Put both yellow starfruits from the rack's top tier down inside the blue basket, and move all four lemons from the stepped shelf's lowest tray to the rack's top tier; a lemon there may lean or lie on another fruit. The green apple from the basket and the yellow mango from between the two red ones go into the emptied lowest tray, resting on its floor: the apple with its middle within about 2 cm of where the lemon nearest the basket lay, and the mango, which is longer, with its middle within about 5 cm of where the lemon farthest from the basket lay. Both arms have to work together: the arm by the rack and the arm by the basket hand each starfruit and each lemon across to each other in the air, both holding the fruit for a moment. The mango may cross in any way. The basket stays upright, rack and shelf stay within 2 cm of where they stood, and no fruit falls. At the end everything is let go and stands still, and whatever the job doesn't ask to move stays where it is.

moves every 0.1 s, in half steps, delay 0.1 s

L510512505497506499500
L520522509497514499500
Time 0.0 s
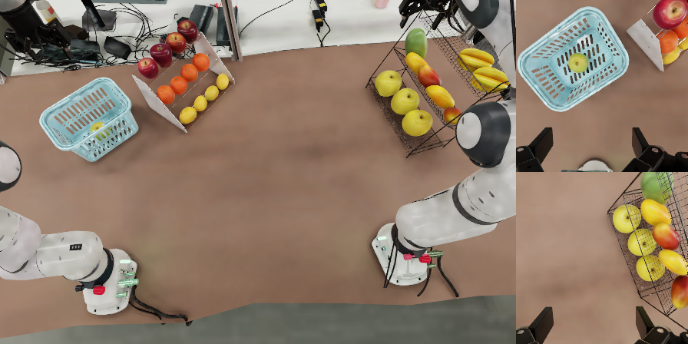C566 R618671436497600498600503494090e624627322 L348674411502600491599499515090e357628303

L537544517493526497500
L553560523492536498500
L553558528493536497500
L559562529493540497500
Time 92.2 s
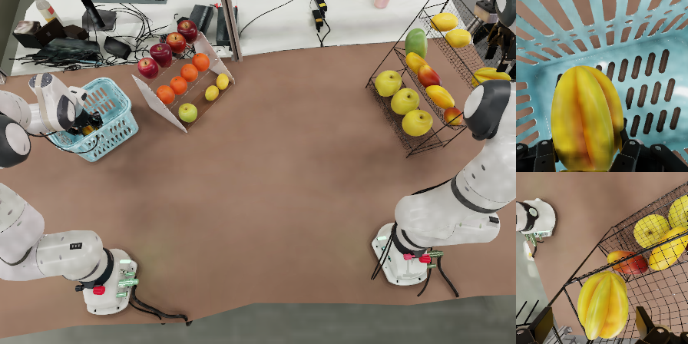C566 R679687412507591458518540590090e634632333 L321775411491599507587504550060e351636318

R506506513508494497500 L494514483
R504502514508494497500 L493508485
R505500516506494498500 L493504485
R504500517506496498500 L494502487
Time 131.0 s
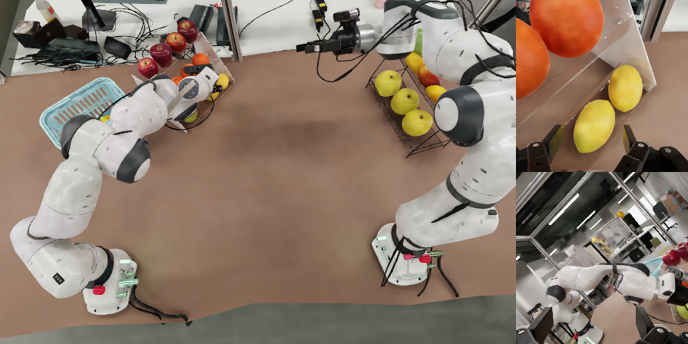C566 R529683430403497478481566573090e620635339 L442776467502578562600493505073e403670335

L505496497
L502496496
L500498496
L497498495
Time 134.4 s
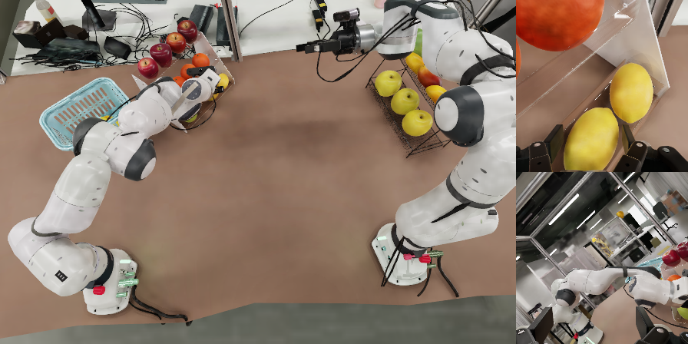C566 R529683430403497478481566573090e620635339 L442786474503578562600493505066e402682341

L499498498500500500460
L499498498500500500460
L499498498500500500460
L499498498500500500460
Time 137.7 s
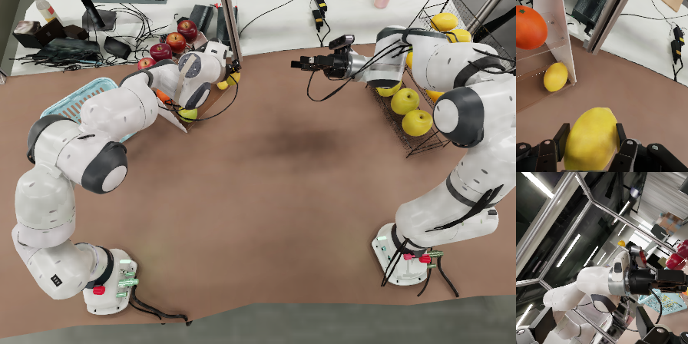C566 R525692426403477494478580556090e619635339 L473735453524577560585454525057e399650321

R494502494488504508500 L541428438489482469490
R493502493487504509500 L539428439489482469490
R493502493487504509500 L539428439489480469490
R493502493487504509500 L539428439489482469490
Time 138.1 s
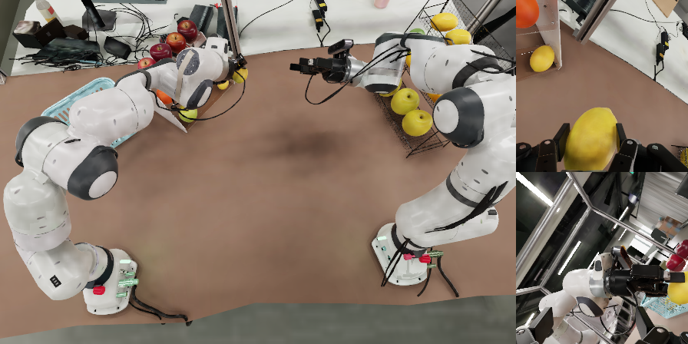C566 R525693426403474498477582553090e619635339 L481724446531575559576443532057e398645317

R495502492487504509500 L540428441488482467490
R495500492487504509500 L540428441488482467490
R495500492487504509500 L540428444488482467490
R493500493487504509500 L540426444488482467490
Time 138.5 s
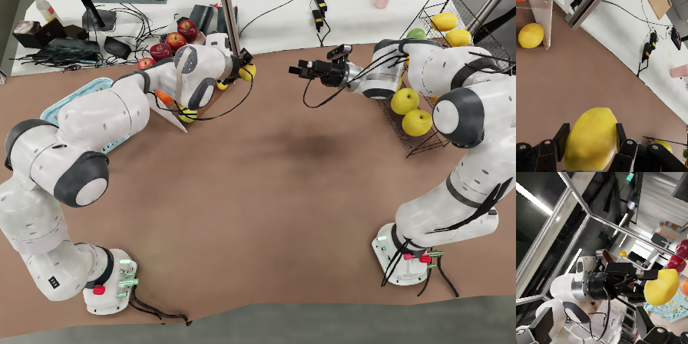C566 R524695425404471502476584549090e619635339 L489713439539572558564434540057e396642312

R493500493487504509500 L540426444488482467490
R493500493487504509500 L541426445490484466490
R487496491488502508500 L542426447490484466490
R481494493488502508500 L543426449490484466490
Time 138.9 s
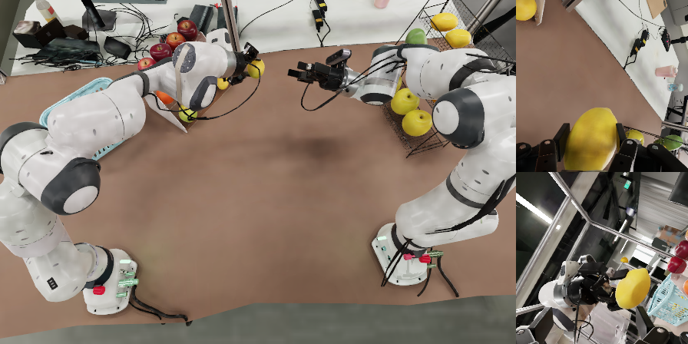C566 R524696424405469506475585545090e618635339 L496702432546569557551428547057e395638308

R478492495490502506500 L539430454490484466490
R465484497492502505500 L537442462492484469490
R452480500493500504500 L537452472493486471490
R443476503494500502500 L532478491496488479490
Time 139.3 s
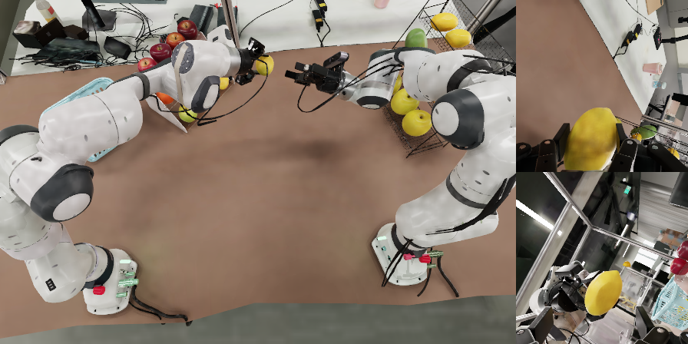C566 R521695423406466508473586543090e617634338 L504692426552564556538424553057e394637305

R441478507 L527498509497490485490
R453482511 L520506516499492491490
R458482513 L516506518500494493490
R465484515 L515500519502494492490
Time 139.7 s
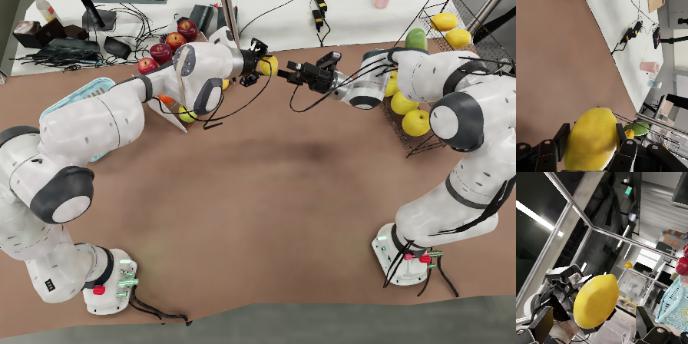C566 R514693422407465509472586543090e616634338 L506692424554563556533423555057e394637304

R465486515 L515496519503496493490
R469488515 L514492517503496493490
R468490513 L512492519503496493490
R471490514 L510494515503496493490
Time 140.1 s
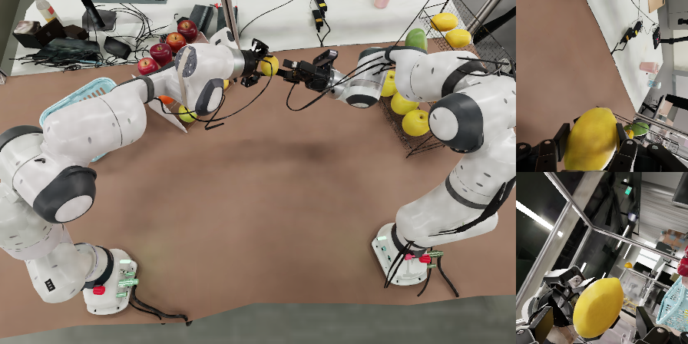C566 R511692423407465509472586543090e615634337 L507692424554563556532423555057e395637305

R469490515 L506498513
R469490515 L503500508
R473492513 L500500504
R475494513
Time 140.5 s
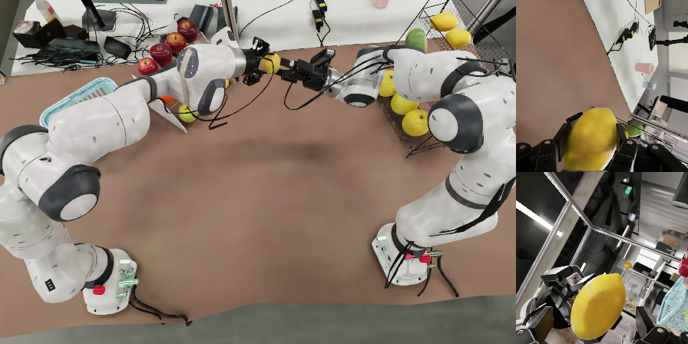C566 R509691423407465509472586543090e614634337 L508692426555561558529422555057e396638306

R480496513
R483496514
R485498514
R485498514 L498500497
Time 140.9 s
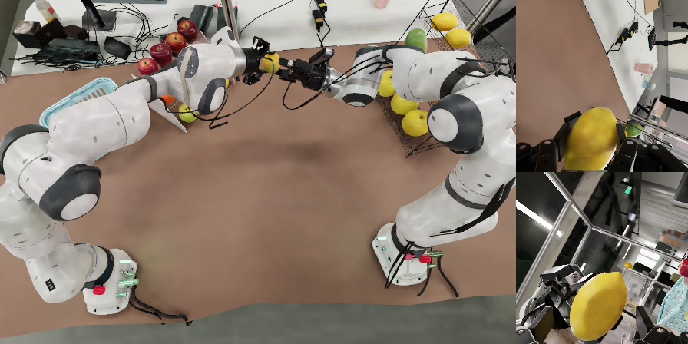C566 R508690423407466509472586543090e614634337 L508692427555560558528421555057e396638306

R486498511
R489500509
R494502506
R499504506
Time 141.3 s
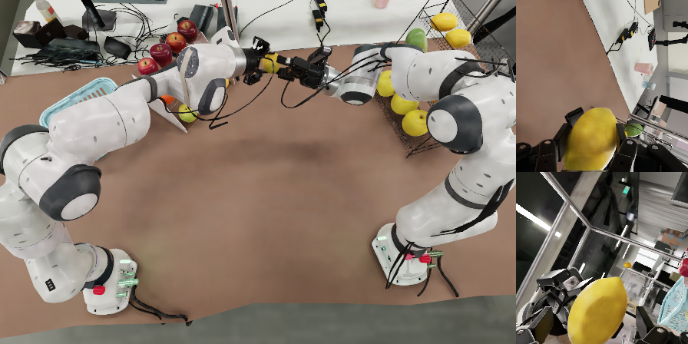C566 R506689424406466509473587541090e614634337 L509692427555560558528421555057e396638306

R502506503
R503504501
hold
R503498498
